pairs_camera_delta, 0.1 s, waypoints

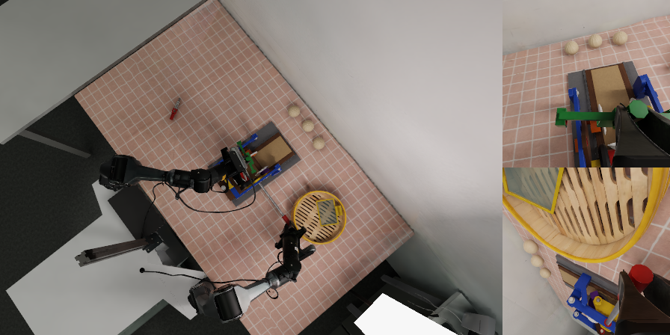R 155 232 1289, 7 -54 84, -70 57 43, 18. L -20 -28 1196, 64 -34 69, 45 89 1, 15. Camera 1400, 0 -14 -99

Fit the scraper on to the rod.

R: position x=+0 y=-1 z=+0 rotation rx=+0.0 ry=+0.2 rz=-0.2 grip=-18 | L: position x=+1 y=+15 z=+13 rotation rx=-6.1 ry=+2.0 rz=-7.3 grip=-15
